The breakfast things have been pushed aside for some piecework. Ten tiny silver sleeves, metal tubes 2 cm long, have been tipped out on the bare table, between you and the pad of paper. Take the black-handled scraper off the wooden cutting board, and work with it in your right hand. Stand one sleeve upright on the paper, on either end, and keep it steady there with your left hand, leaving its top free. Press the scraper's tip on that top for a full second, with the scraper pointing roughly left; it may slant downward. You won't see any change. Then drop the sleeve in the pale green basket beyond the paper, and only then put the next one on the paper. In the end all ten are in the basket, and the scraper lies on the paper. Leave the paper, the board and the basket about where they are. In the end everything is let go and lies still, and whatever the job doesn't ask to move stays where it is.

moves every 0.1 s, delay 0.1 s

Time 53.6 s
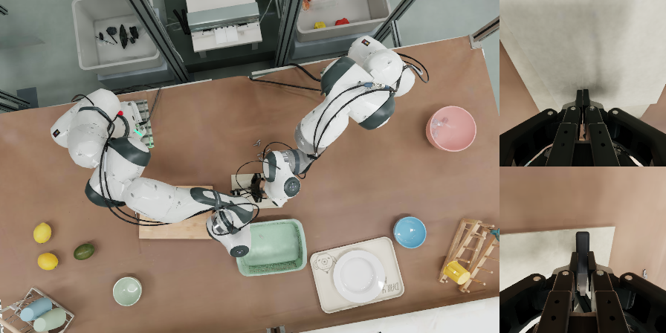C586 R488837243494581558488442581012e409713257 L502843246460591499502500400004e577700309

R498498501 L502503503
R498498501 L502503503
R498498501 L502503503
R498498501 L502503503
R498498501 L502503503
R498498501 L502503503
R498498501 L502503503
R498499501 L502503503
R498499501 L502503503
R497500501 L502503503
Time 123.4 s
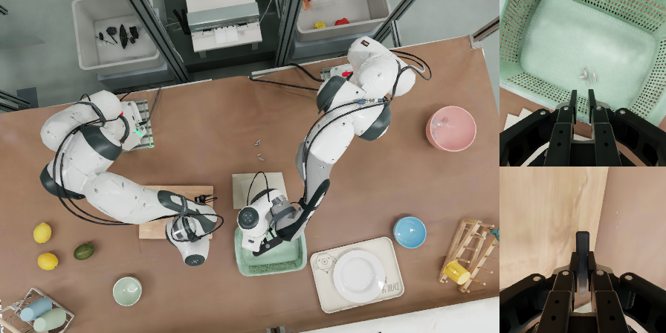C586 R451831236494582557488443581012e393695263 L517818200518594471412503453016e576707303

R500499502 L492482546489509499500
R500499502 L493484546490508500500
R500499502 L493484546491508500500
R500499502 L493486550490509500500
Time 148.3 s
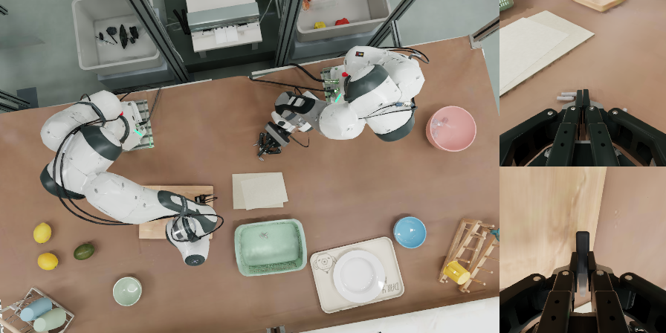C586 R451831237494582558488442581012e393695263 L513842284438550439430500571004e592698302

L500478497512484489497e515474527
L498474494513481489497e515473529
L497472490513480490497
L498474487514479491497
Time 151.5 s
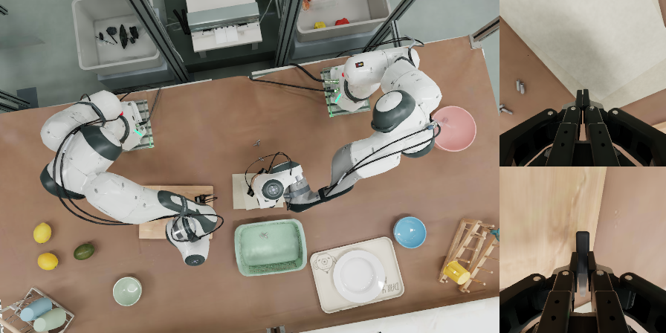C586 R451831237494582558488442581012e393695263 L506832253481598510453500412004e611706288

L480495483505471513497
L482495483504471513497
L483495484503470513497
R515501502 L485497485502473512497
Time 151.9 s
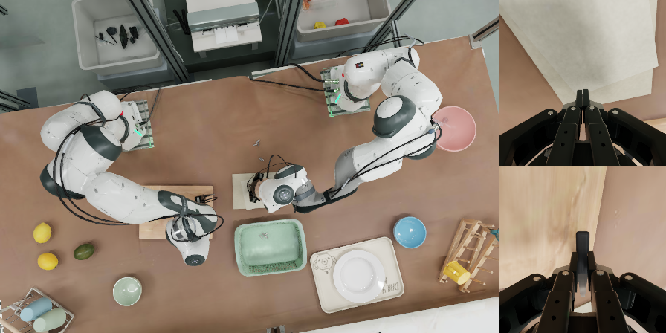C586 R451831237494582558488442581012e393695263 L502832248468594508474500403004e613708286

R530502504 L486498488502476511497
R541502506 L487498489501479509497
R551506506 L488503493501485507497e483497504
R556510505 L489507495500489504497
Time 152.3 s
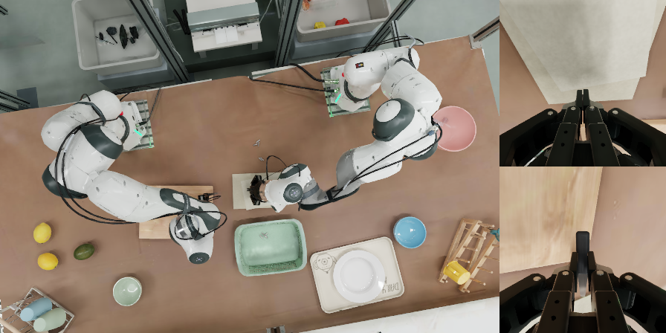C586 R456830239494582557487443581012e394696263 L501834244458591502495500400004e613709285

R547512502 L489505497500493502497
R544515501 L491502498499495502497
R539516500 L492499498499496502497
R536515500 L494498497499496502497
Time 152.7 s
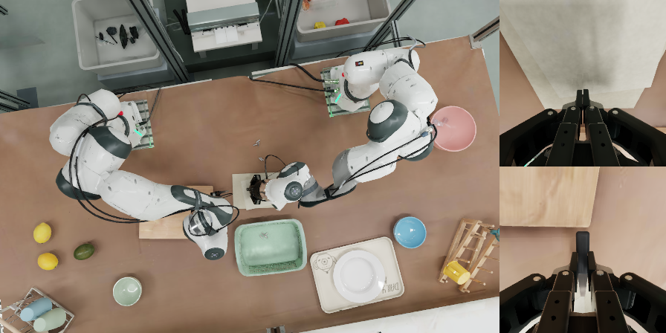C586 R469832241493583556486444582012e400700262 L501838245457590502499501400004e611711285

R528511500 L496499498499496502497
R520508500 L496500499498496502497
R513505500 L496500499498496502497
R510503500 L496500500498497501497
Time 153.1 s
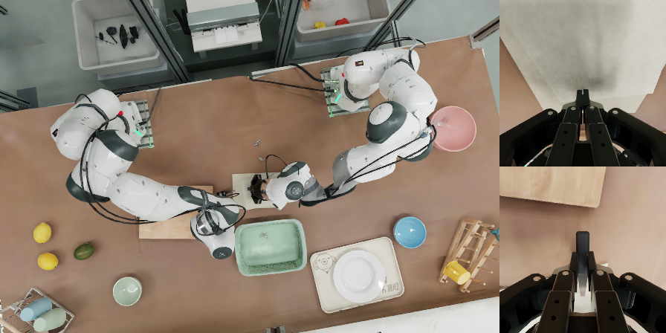C586 R474834241494583556487444582012e403704261 L502840245456590502499502400004e611711284

R508502501 L496499499498497501497
R506501501 L496498498498497501497
R504500502 L495498497498497502497
R502500501 L496498497498497502497
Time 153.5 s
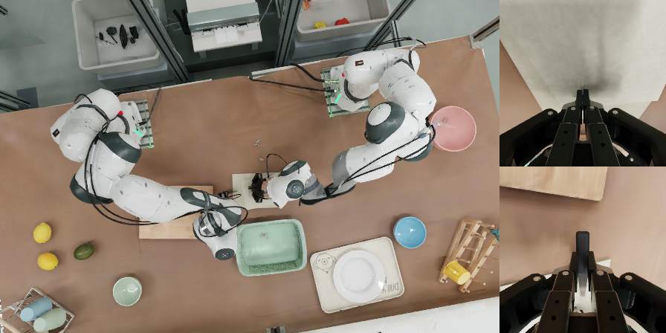C586 R476835240494582557488443581012e404706260 L502842247456590502500502400004e610711284

L496499498498497501497
L497500499498497501497
R498499500 L498501499498497501497
R498499500 L498503500
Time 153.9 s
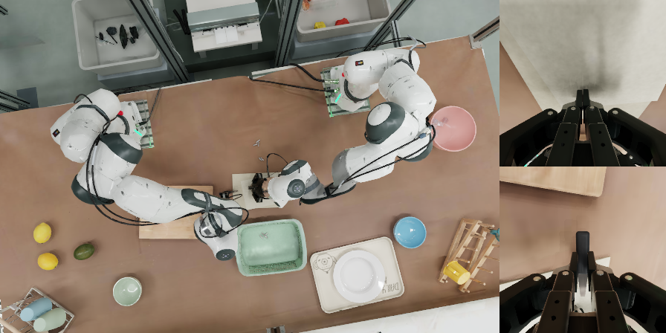C586 R476835241494581558488442581012e404707259 L502842247455590501500501400004e610712284

R498499500 L499504500
R498499500 L499505501
R498499501 L499505501
R499498501 L499504501
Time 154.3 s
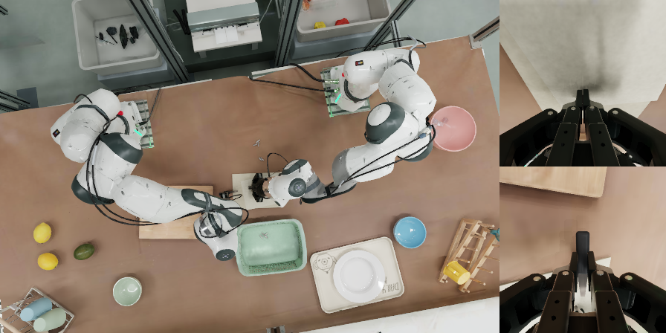C586 R476835240494581558488442581012e405706259 L502842247454589500501501400004e610712284

R499498501 L499504501
R499498501 L499504501
R498498500 L499504501
R498498500 L499504501
R498498500 L499504501
R499498501 L499504501
R499499501 L499504501
R498500501 L499504501
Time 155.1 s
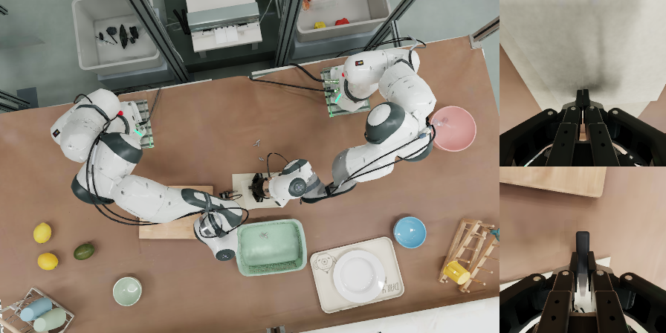C586 R476835240494582558488442581012e405706259 L502842247454589500501501400004e610712284

R498501501 L499504501
R498501502 L499504501
R499501501 L499504501
L499504501
L499504501
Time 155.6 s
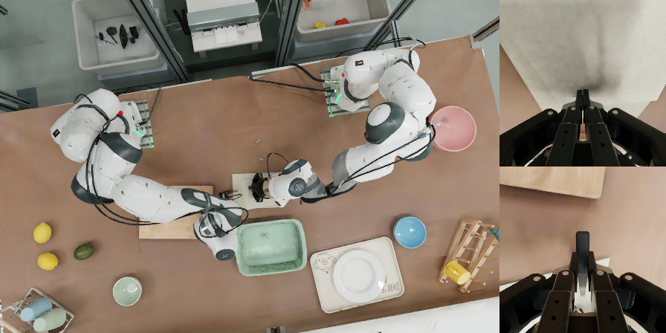C586 R476835241494581558488442581012e405706260 L502842247454589500501501400004e610712284

L499504501
R509499502 L499504501
R517498504 L499504501
R525498506 L499504501
R530498506 L499504501
R527499502 L499504501
R526501501 L499504501
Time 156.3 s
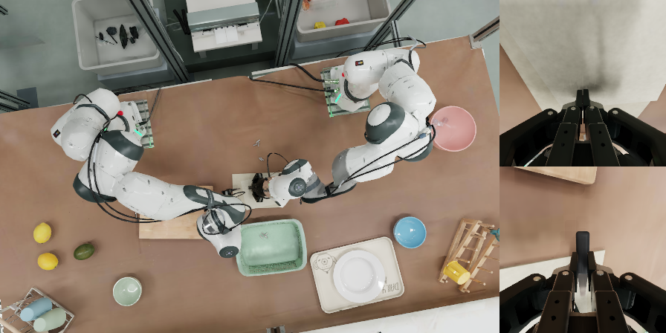C586 R480833243494582557486443581012e406706261 L502842247454589500501501400004e610712284

R524503500 L499504501
R523505499 L499504501
R522506499 L499504501
R519509499 L499504501
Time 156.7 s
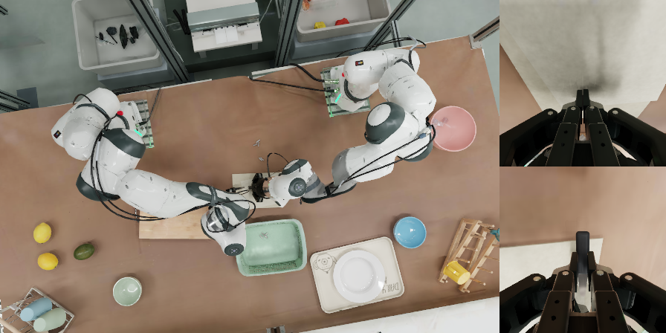C586 R485832244494583556486444581012e408707262 L502842247454589500501501400004e610712284

R517511499 L499504501
R513512499 L499504501
R511513499 L499504501
R510513499 L499504501
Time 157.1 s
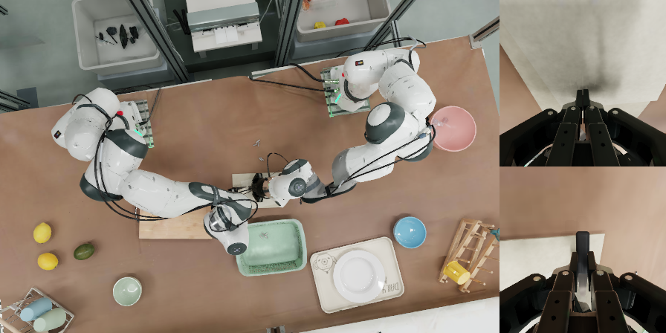C586 R486833245494582556486443581012e409708262 L502842247454589500501501400004e610712284

R510513498 L499504501
R510511497 L499504501
R511509497 L499504501
R511508496 L499504501
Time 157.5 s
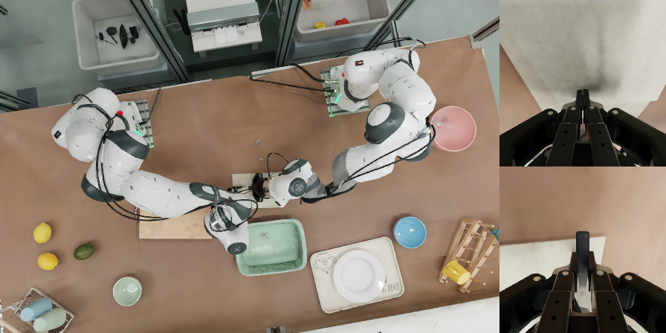C586 R485835246493582557486443581012e409709261 L502842247454589500501501400004e610712284

R512508496 L499504501
R512507496 L499504501
R511507496 L499504501
R508505497 L499504501
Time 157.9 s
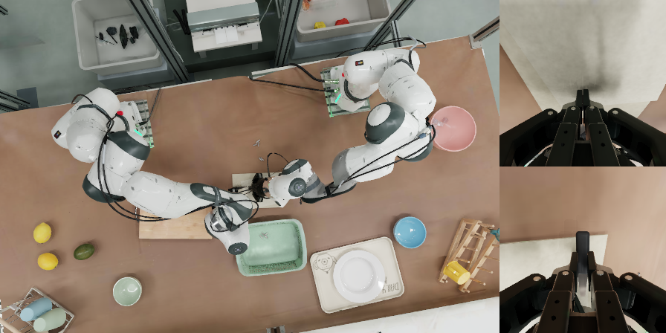C586 R487836245494582557487443581012e410710261 L502842247454589500501501400004e610712284

R504503498 L499504501
L499504501
R498498499 L499504501
R499499499 L499504501
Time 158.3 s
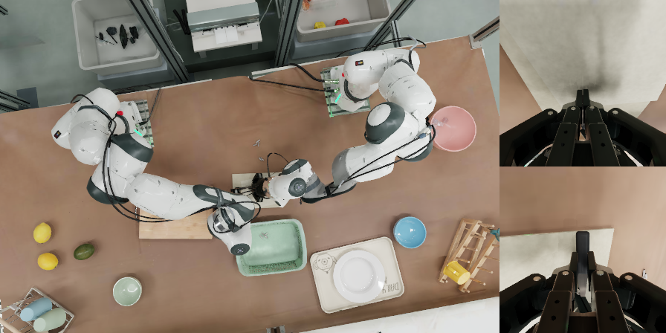C586 R489837245494581558488442581012e411713259 L502842247454589500501501400004e610712284

R499501500 L499504501
R500503500 L499504501
R501505500 L499504501
R501505500 L499504501
R501504500 L499504501
R499505500 L499504501
R498505500 L499504501
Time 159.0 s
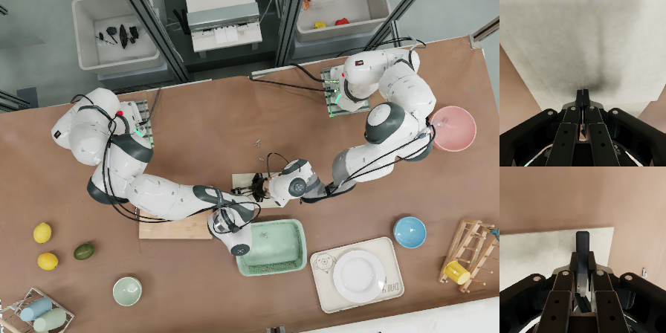C586 R489838245494581558489442580012e411713259 L502842247454589500501501400004e610712284

R498505500 L499504501
R498505500 L499504501
R498504500 L499504501
R498504500 L499504501
R499504500 L499504501
R499503499 L499504501
R499503499 L499504501
R499503499 L499504501
R499503499 L499504501
R499503499 L499504501
R499503499 L499504501
R499502499 L499504501
R499502499 L499504501
R499502499 L499504501
R499502499 L499504501
R499502499 L499504501
R499502499 L499504501
R499502499 L499504501
R498502499 L499504501
R497502499 L499504501
R497502499 L499504501
R497502499 L499504501
R497502499 L499504501
R497502499 L499504501
R497502499 L499504501
R497502499 L499504501
R497502499 L499504501
R497502499 L499504501
R497502499 L499504501
R497502499 L499504501
R497502499 L499504501
R497502499 L499504501
R497502499 L499504501
R497502499 L499504501
R497502499 L499504501
R497502499 L499504501
R497502499 L499504501
R497502499 L499504501
R492494498 L499501500
R488487497 L499499500
R473484494 L502488500499499497497
R459481492 L505477500499500495497
R457481492 L506474500500500494497
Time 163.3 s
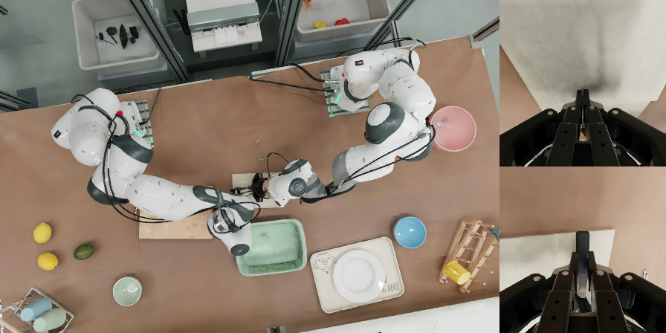C586 R487838244494581558489442581013e409712259 L503842247455589501500501400004e611711285

R451480493 L510465489499500492497
R448480495 L514458476498500491497
R449482497 L514457469497500491497
R449482498 L514457462497500491497
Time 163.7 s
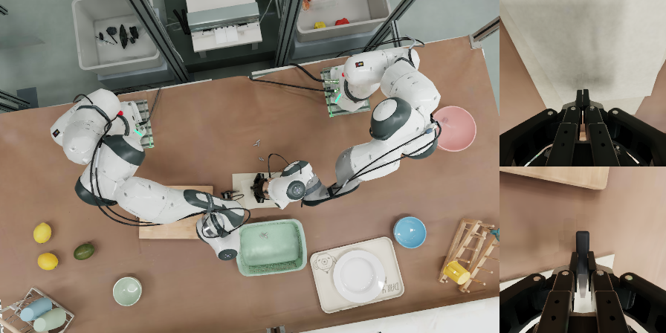C586 R475837240494581558489441580013e404707258 L506836244462592503498502400004e613707287

R449483498 L512459459498500492497
R448483498 L510460458498500492497
R460483499 L504468468499500495497e490487512
R460483499499498499490 L503468468499500495497e487489511
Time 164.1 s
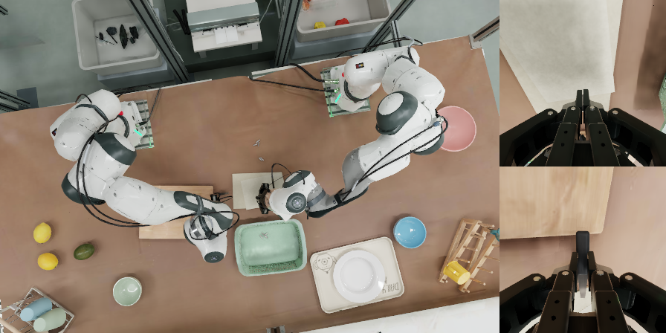C586 R463836238494581558489441580013e400703259 L512828233470595502496501400004e614705289

R458483499 L504467467499500494497
R454483498 L506464461498500492497
R462484499 L501468468498500494497
R460483499 L499469465497500494497
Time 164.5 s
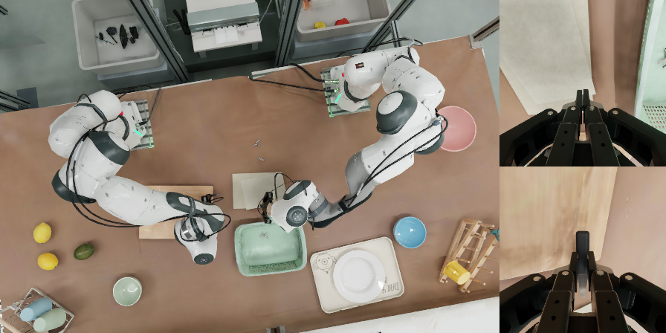C586 R454836237493581558488442580013e396699260 L516823224476597503494502400004e614704289

R458483499 L498471462497501493497
R453483498 L500471456498501492497
R462483500 L495475464498500495497
R461483500 L492480460498500495497
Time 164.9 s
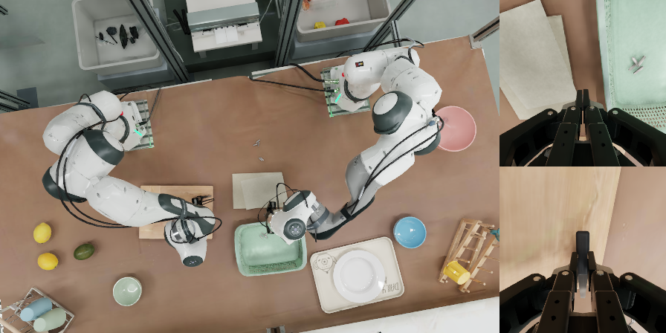C586 R444835235492581558488442580013e393697261 L521818214484599503492502400004e611706288

R460483500 L491487457498501495497
R455483499 L492491450498502494497
R464484500 L489493458497501496497
R475484502 L487500458497501496497
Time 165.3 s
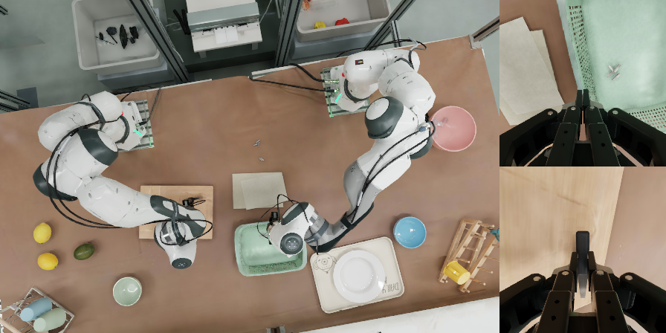C586 R436835233492581558488442580013e390695262 L523817206489599504491502400004e607710286

R485485504 L488508457497502494497
R491485506 L489508460496502494497
R492486506 L486516462496502494497
R493486504 L485522467496502494497
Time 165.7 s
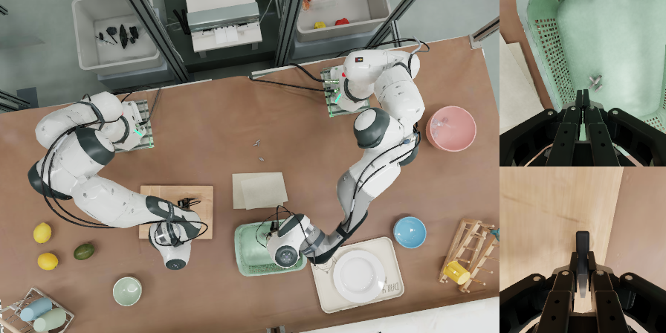C586 R432834234493581558488441580013e387693263 L525824195496600504488503401004e602720281

R495488502 L485516474496501495497
R498492501 L483505480496500497497
R501496501 L483493485496500499497
R503500502 L484470494495502495514
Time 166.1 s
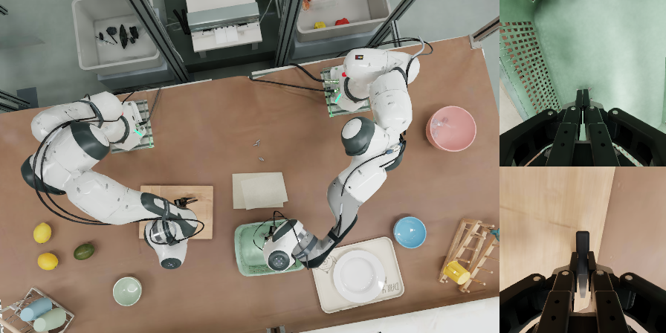C586 R430830234493582557487443581013e386690266 L524833192500600504488504401004e597728278

R504503501 L485453502494505491512
R504503501 L484440509493507488512
R503503500 L481441522493508486500
R503503499 L481447532492508485500
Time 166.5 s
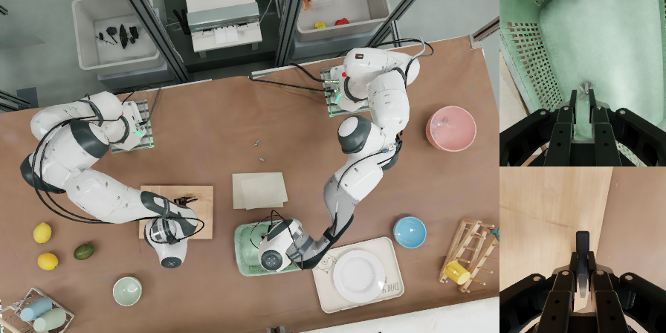C586 R430830234493582556486443581013e386690266 L522825195509600503482505402016e593727280

R503503499 L482455539491508484500e474458532
R503503499 L487467531492505487500e480464528
R503502499 L491473534491504487500
R503501498 L493476537491504487500
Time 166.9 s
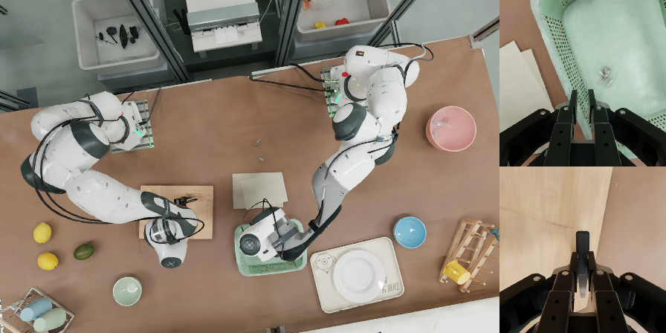C586 R430831235493582557487442581013e386690266 L518819205522598499473505404016e587720286

R503500497 L493478542490505486500
R503500497 L493478535491504488500
R502500498 L493480536490504488500
L494482537489505487500
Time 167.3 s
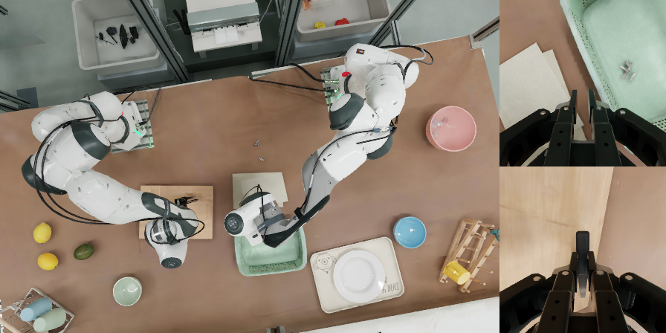C586 R430831234493582557487442581013e386691266 L517820216532595495468506405016e584716290

L495485541488506486500
L495485534489505489500
L494486535488505490500
L495487535488506490500
